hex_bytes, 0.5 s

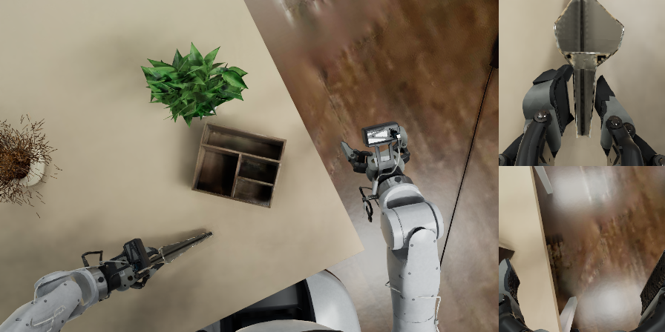R 261 1181 145, -18 61 77, 98 2 22, 121. L -225 1319 -139, 72 64 27, 43 -11 -89, 20. Camera 1375, 0 100 7, 100 0 0

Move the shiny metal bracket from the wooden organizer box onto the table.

80080080080080080000074D7E887F800800800FFF
